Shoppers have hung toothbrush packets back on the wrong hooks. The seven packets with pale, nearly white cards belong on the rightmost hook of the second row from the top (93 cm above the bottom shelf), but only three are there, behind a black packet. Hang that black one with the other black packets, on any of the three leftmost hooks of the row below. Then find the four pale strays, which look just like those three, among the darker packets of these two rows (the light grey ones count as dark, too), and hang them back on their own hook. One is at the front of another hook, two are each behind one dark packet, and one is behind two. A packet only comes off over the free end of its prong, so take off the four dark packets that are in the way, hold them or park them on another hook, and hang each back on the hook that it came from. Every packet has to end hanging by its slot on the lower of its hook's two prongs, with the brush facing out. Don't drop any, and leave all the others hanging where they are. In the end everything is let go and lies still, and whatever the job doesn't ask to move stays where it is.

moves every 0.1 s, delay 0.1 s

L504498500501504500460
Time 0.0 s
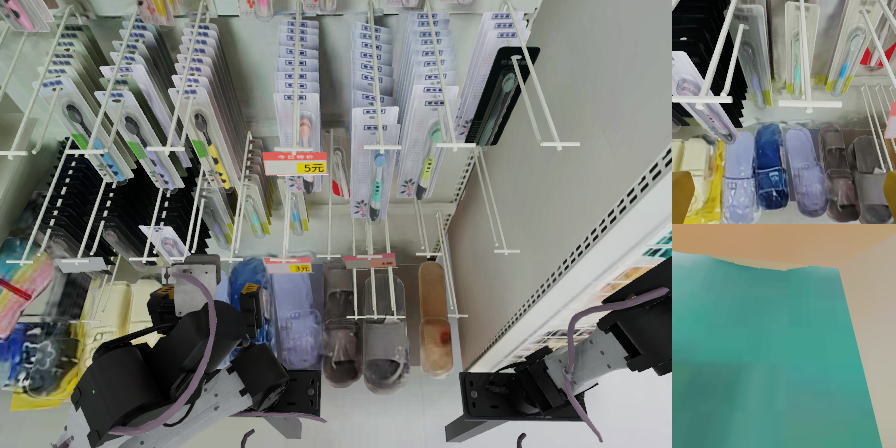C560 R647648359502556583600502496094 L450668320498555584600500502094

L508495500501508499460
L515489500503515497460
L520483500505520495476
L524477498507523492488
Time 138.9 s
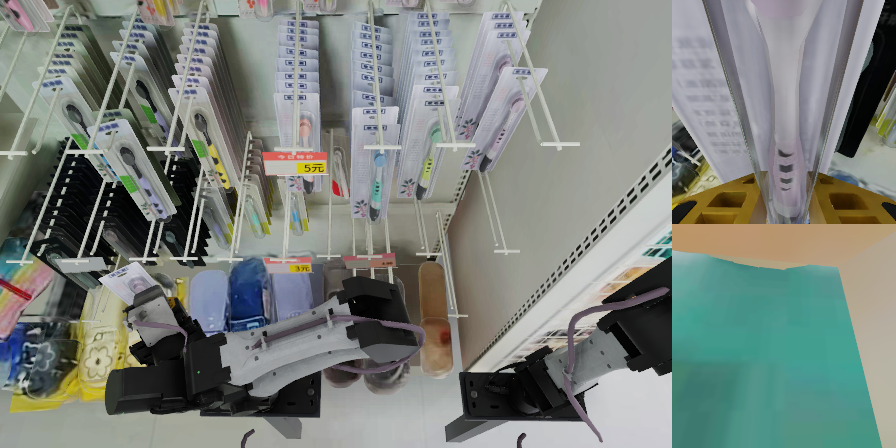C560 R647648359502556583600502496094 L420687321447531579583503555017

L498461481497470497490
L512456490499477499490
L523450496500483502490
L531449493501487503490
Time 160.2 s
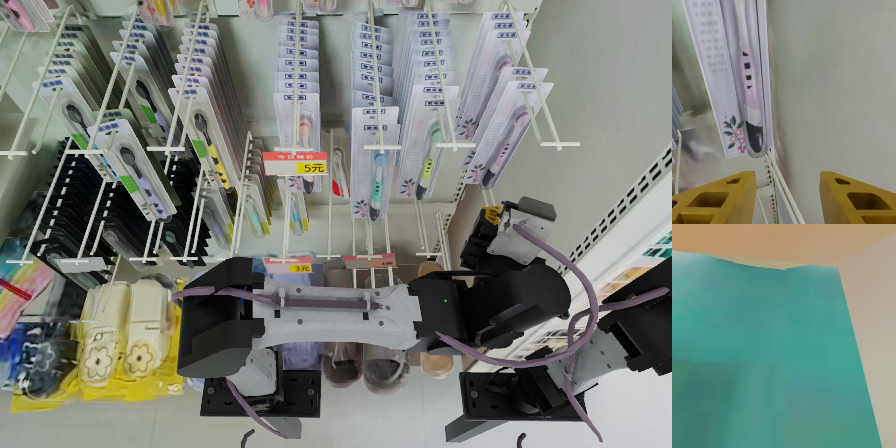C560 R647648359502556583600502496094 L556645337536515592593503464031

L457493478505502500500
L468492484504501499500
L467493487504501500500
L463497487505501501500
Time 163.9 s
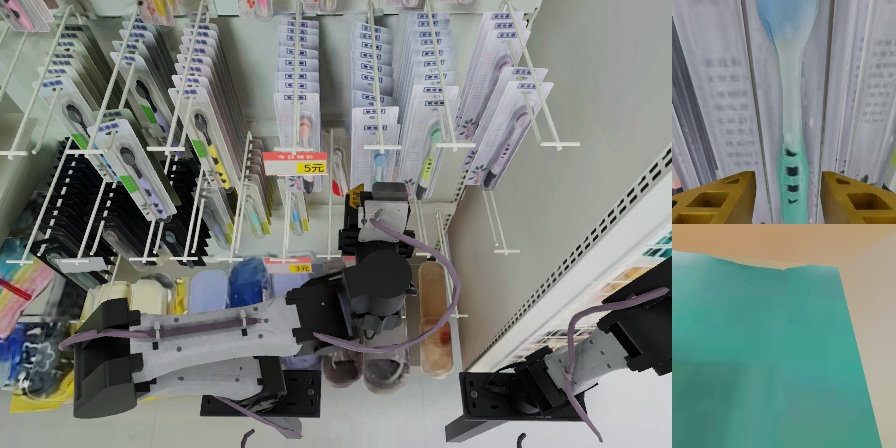C560 R647648359502556583600502496094 L510642348501500600600503499031

hold
hold
hold
hold
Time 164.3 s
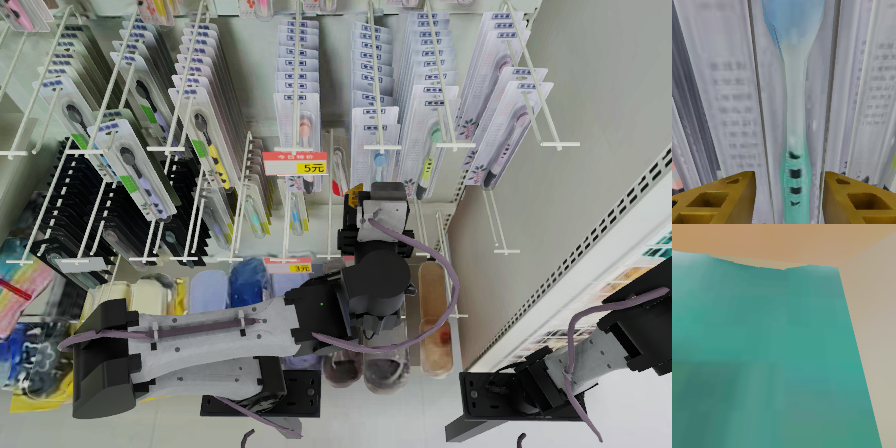C560 R647648359502556583600502496094 L509641348501499600600502499031

hold
L501500500500501500469
L501500500500501500469
L501500500500500500483
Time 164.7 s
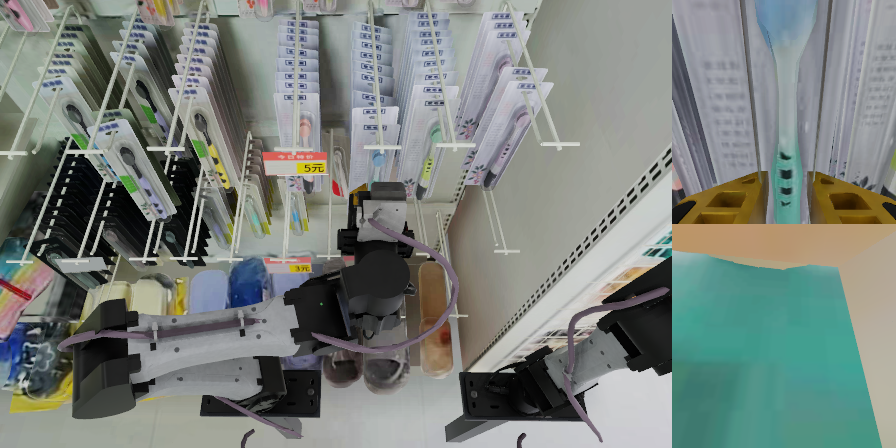C560 R647648359502556583600502496094 L510641348502499600600502498017

L500500500500500500483
L500500500499500500483
hold
hold
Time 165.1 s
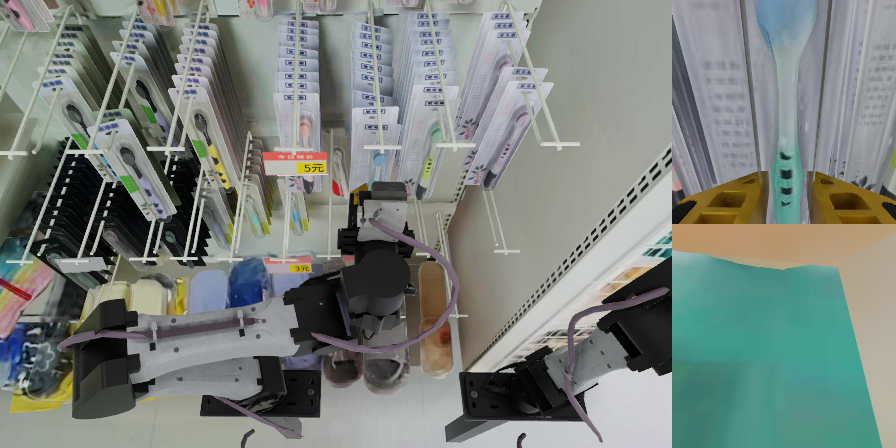C560 R647648359502556583600502496094 L510641348502500600600503498017

hold
hold
hold
hold
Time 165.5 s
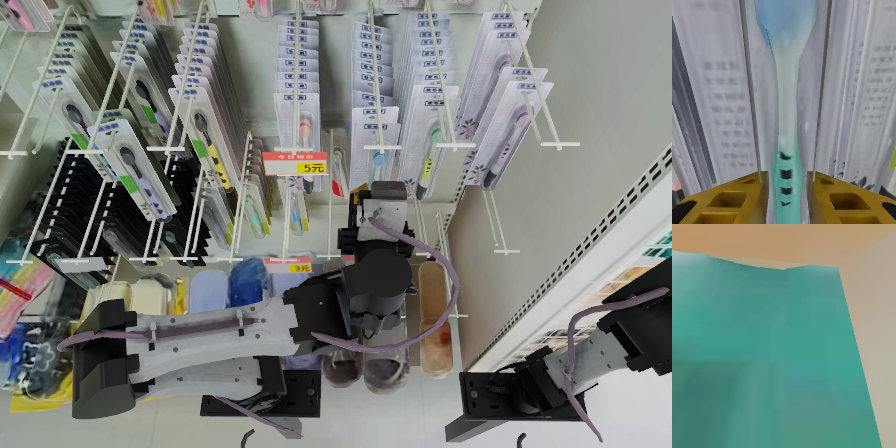C560 R647648359502556583600502496094 L510641348502500600600502498017

hold
hold
L503498497500504500490
L506496493500508500490
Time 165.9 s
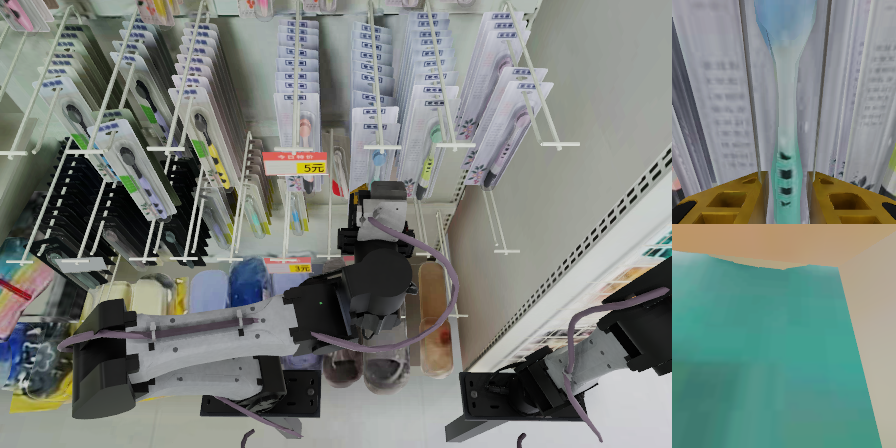C560 R647648359502556583600502496094 L510641347503500600600502497017

L507497486500514500490
L509499481501519499490
L506502477501519500490
L503504475500518501490
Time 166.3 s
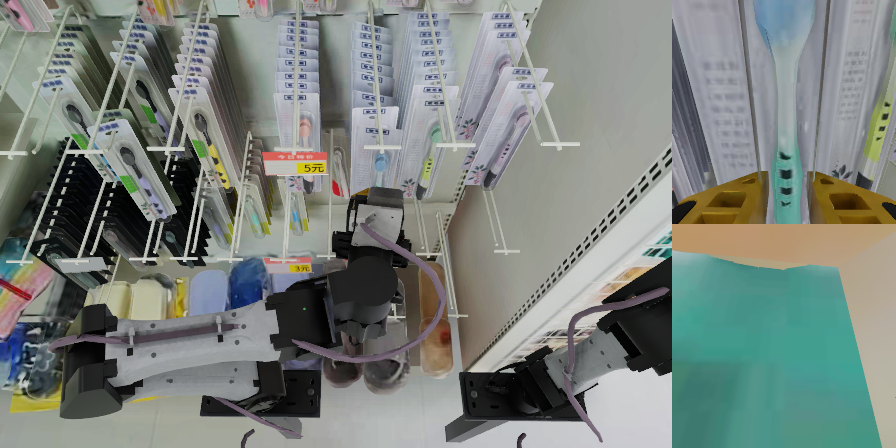C560 R647648359502556583600502496094 L511640342518500598598500482018

L497503473501515502490
L493503473502511502490
L497506471502511503490
L503507470502511503490
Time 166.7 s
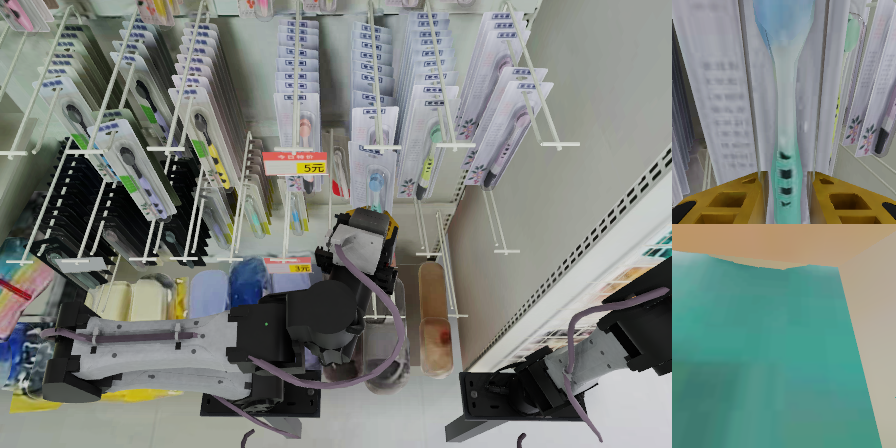C560 R647648359502556583600502496094 L510637332536497593593496464018

L516507473502511503490
L527508477501511505490
L530509482501509506490
L538505486501508507490
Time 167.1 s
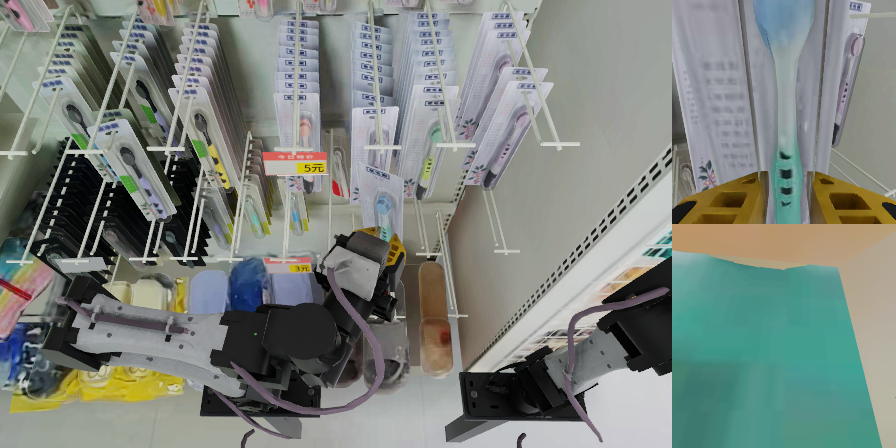C560 R647648359502556583600502496094 L517637324549497587587497451017

L541498489500507504490
L540495491500506503490
L530500502500501502490
L519503513500495501490
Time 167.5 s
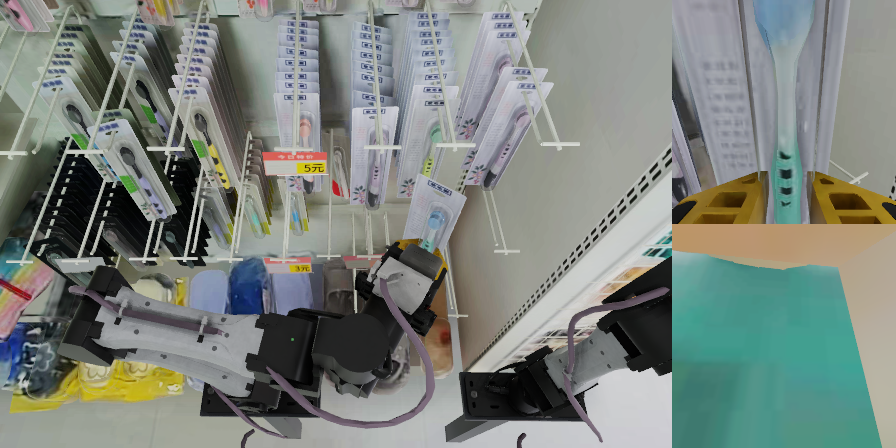C560 R647648359502556583600502496094 L528637321554500584584502446017

L510503514500494500490
L504505514500492500490
L499505513500490500490
L496506514500489501490
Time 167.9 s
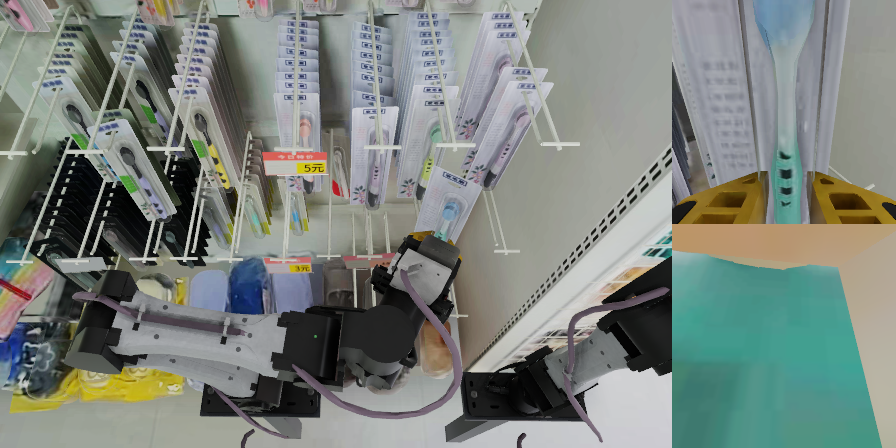C560 R647648359502556583600502496094 L530637325548500588588501452018

L495505513500489501490
L497504512500489500490
L500505509500489499490
L503507508500488500490
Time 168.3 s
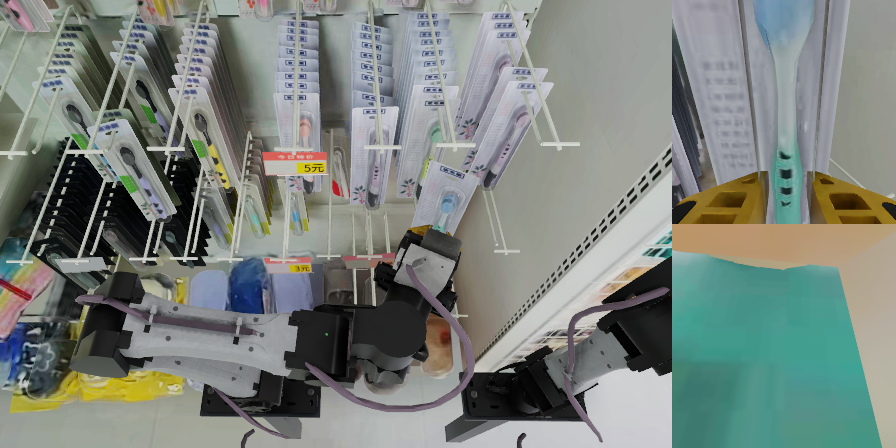C560 R647648359502556583600502496094 L530638328541500591591501459018

L503508508500488501490
L501507507500490501490
L498504506500492500490
L496502505500494500490
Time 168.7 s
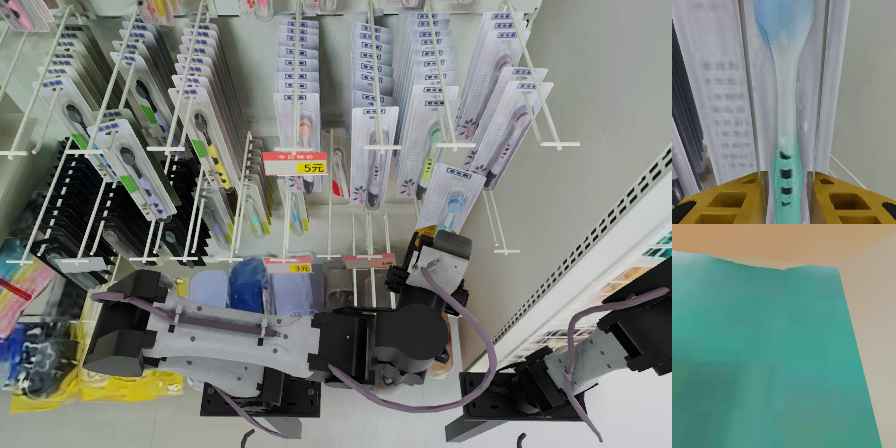C560 R647648359502556583600502496094 L532640329534500594594502466018

L497502504500495500490
L498502504500496500490
L498502504500497500490
L499502503
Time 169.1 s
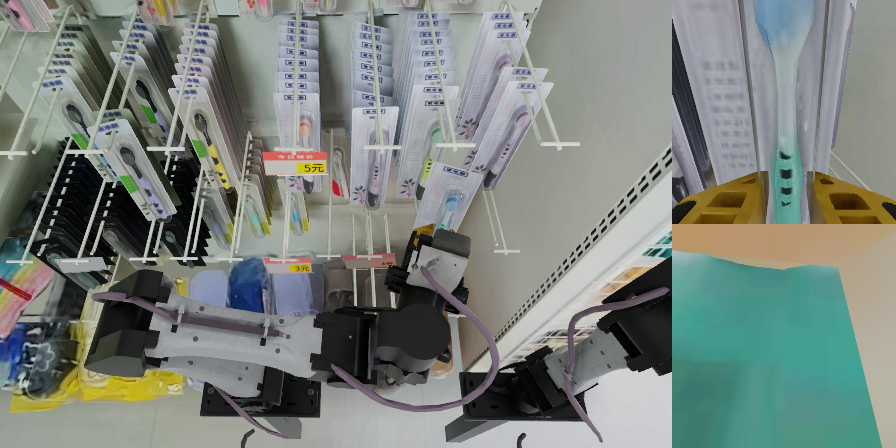C560 R647648359502556583600502496094 L531640330532500595595502468018

hold
hold
hold
hold
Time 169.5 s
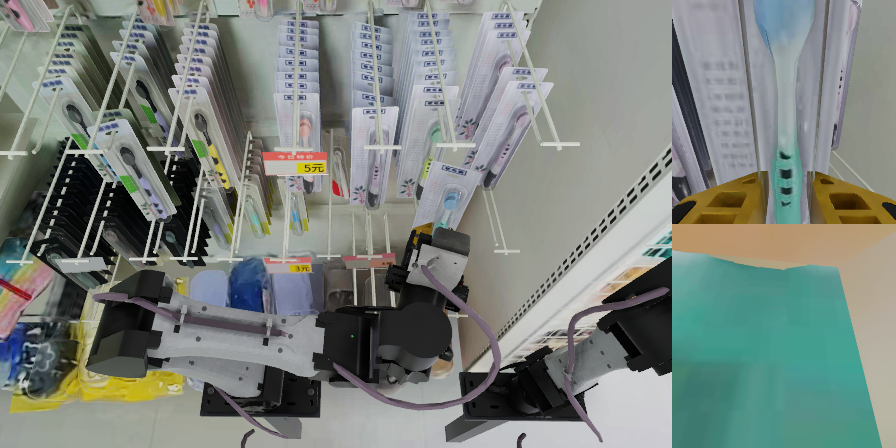C560 R647648359502556583600502496094 L531640330530500595595501470018

L500501503
L500501506
L501501505
L502501505
L504501505
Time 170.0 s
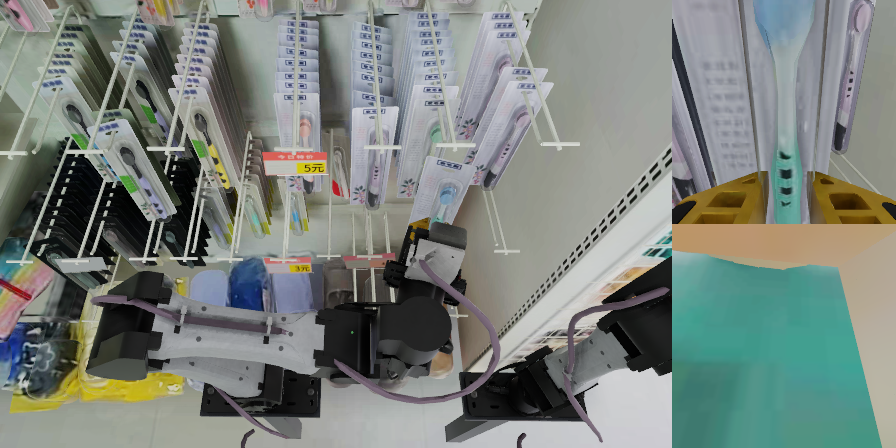C560 R647648359502556583600502496094 L530640333528500596596501472018

L504501506
L505501506500503501490
L505501506500504501490
L506501506500504501490
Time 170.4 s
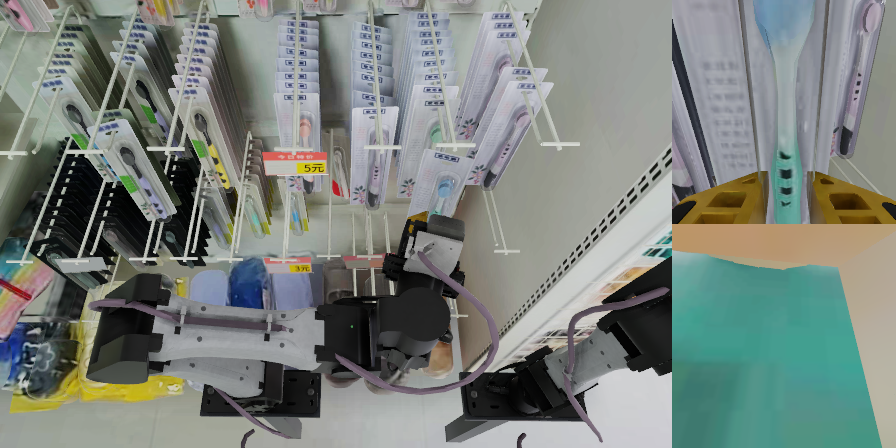C560 R647648359502556583600502496094 L530640335527500596596501473018

L505501506500504501490
L505501506500503501490
L505501505500503501490
L505501505500504501490
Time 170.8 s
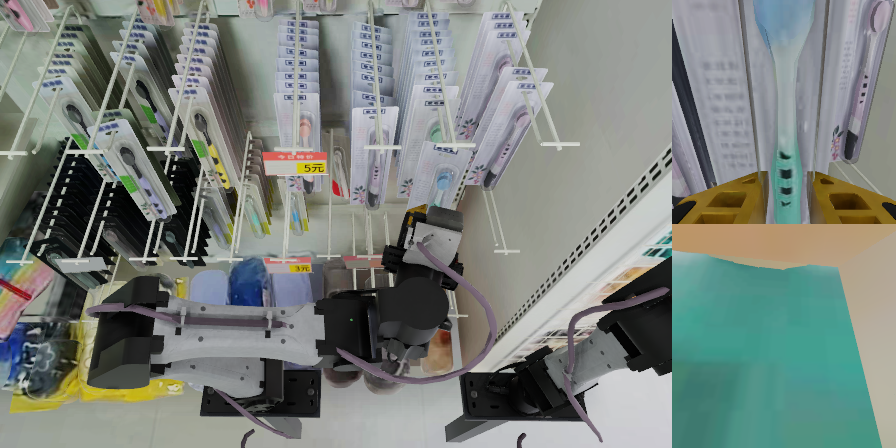C560 R647648359502556583600502496094 L530640338527500596596502473018

L505500505500504500490
L505500505500504500490
L505500505500504500490
L505500506500504500490
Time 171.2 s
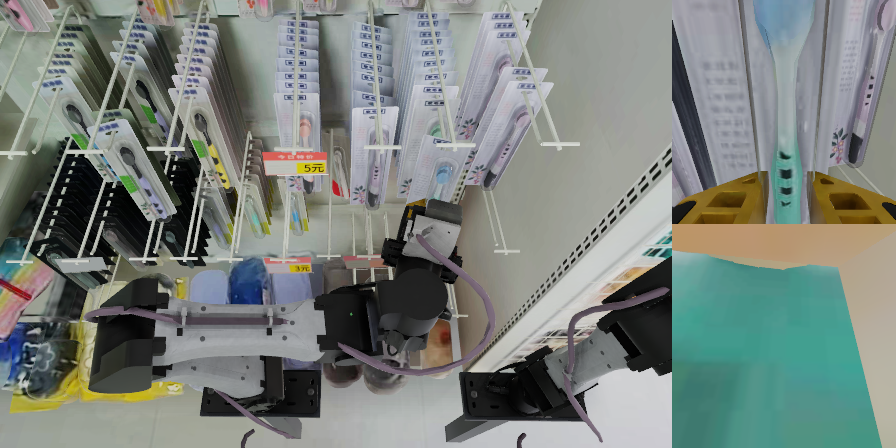C560 R647648359502556583600502496094 L530641340528500596596502472018

L505500506500505501490
L506500505500505501490
L506500505501505501490
L506500505501506501490
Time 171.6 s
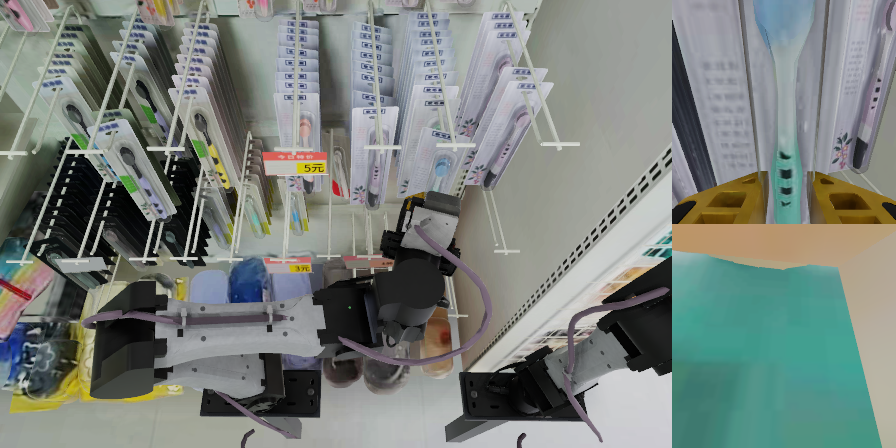C560 R647648359502556583600502496094 L530640343529500596596500471018

L506501506500506501490
L506502503500506502490
L506502503500505502490
L505502504500505502490
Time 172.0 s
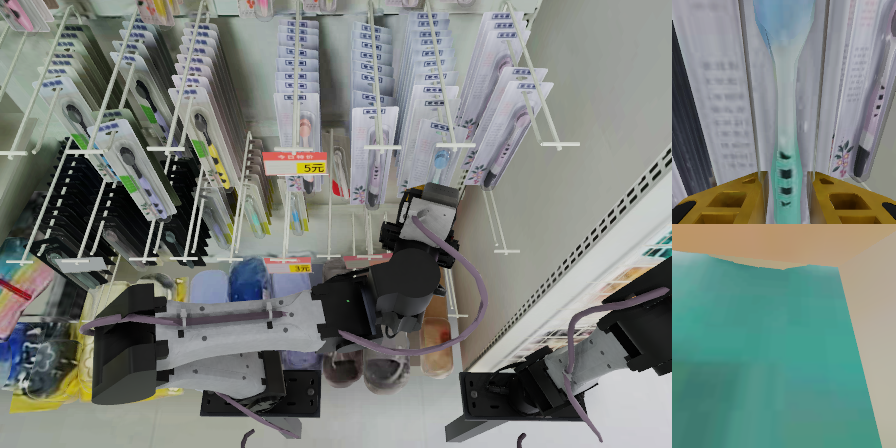C560 R647648359502556583600502496094 L530640345531500595595500469018

L504502505500505502490
L504502505500505502490
L503502505500504502490
L502502506500504502490
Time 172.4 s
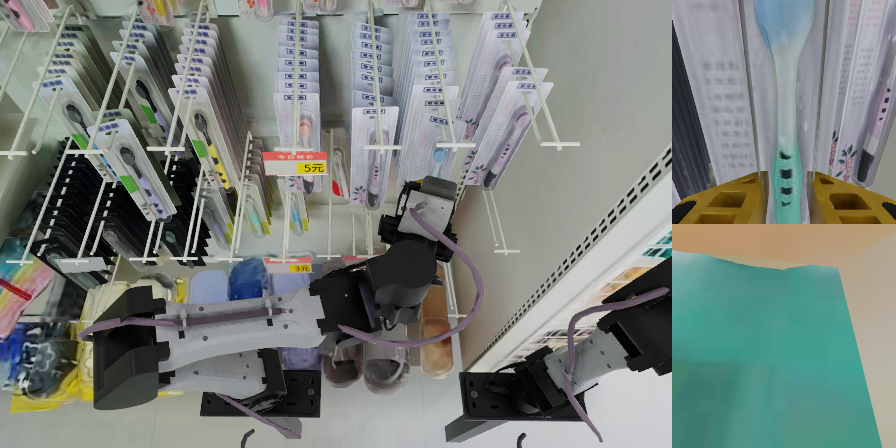C560 R647648359502556583600502496094 L530640349531500595595500469018

L503502504500503502490
L504502501500503502490
L504502499500503502490
L503502499500503502490
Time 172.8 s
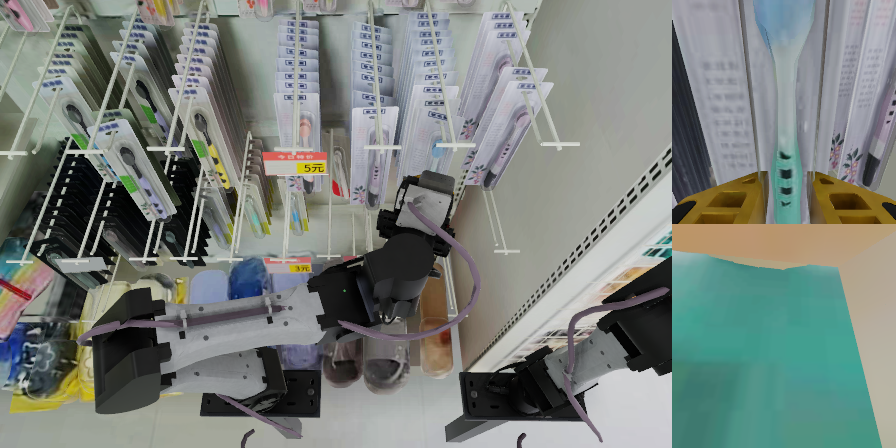C560 R647648359502556583600502496094 L530640349532500595595500468018

L503502498500503502490
L503502498
L501502499
hold
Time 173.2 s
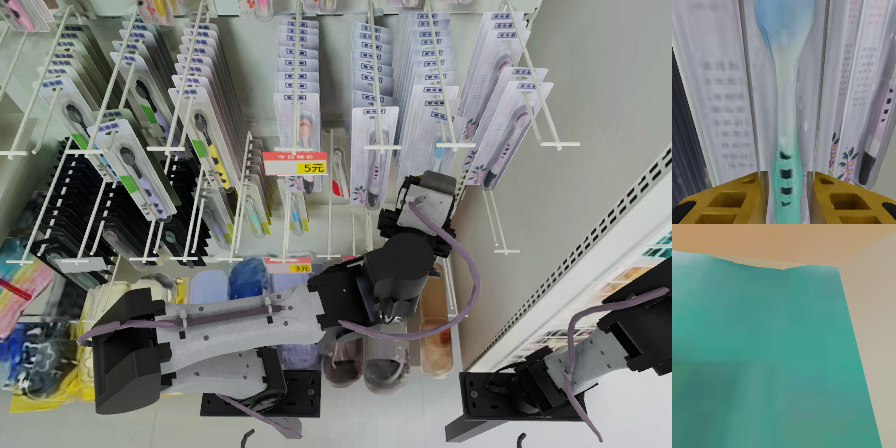C560 R647648359502556583600502496094 L531640349534500594594501466018

hold
hold
hold
L499500500500500500514
